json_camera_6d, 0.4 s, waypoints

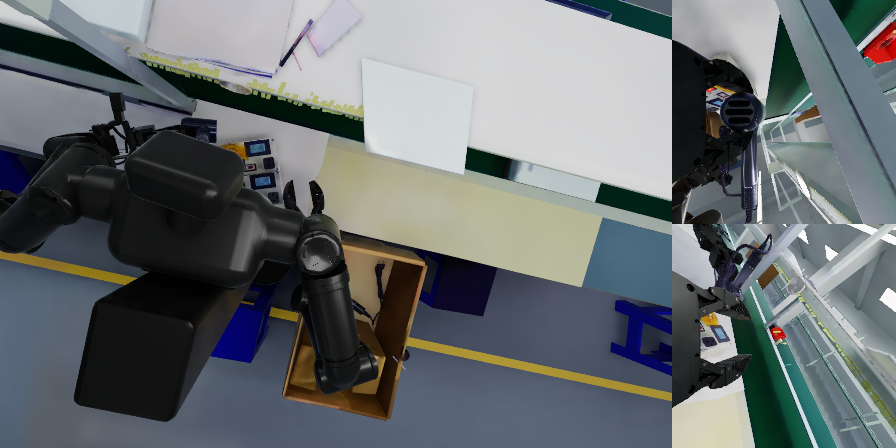R -100 -117 1115, -18 -97 13, 80 -7 59, 67. L -421 -280 1149, 95 -21 24, 30 36 -88, 69. Camera 1401, 8 10 -99
{"right": {"position": [-0.100, -0.117, 1.115], "rotation": [0.567, -0.214, -0.795, 0.803, -0.068, 0.592], "gripper": 0.067}, "left": {"position": [-0.421, -0.280, 1.149], "rotation": [-0.099, -0.910, -0.403, 0.300, 0.359, -0.884], "gripper": 0.069}}

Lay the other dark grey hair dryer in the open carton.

{"right": {"position": [-0.122, -0.168, 1.102], "rotation": [0.604, -0.113, -0.789, 0.769, -0.177, 0.614], "gripper": 0.066}, "left": {"position": [-0.282, -0.261, 1.150], "rotation": [-0.174, -0.936, -0.306, 0.471, 0.194, -0.861], "gripper": 0.029}}
